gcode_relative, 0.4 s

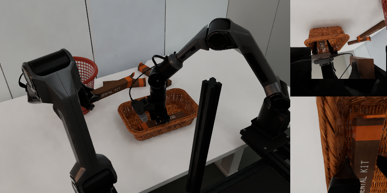R 259 -26 29, -1 -1 -100, 100 -9 -1, 55. L 354 173 176, 25 -79 -56, 97 18 18, 24. Camera -431 415 829, 67 -38 -63, -49 -87 0

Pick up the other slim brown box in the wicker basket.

T1 G91 G1 X0.0 Y-0.1 Z-0.5 A-0.1 B0.1 C0.0 S55.1
T2 G91 G1 X0.0 Y0.0 Z0.0 A0.0 B0.0 C0.0 S20.4
